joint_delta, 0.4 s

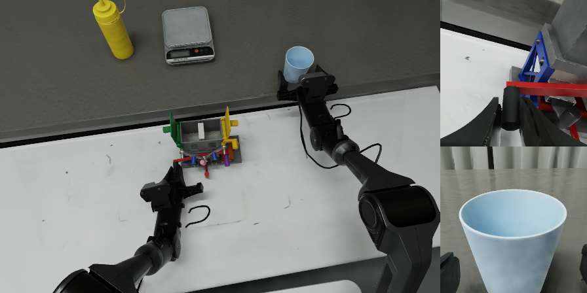R joints 1 127 -81 1 -32 0, 619 -288 134, 98 1 -18, 0 -100 -1, 98. L joints -42 118 -44 -36 -53 -7, 412 87 49, 92 -15 -36, -4 -96 29, 13. Camera 161 1 794, 38 -5 -92, -14 -99 0

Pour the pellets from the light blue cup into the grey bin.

R510369657479446514501 L493470492451528599487
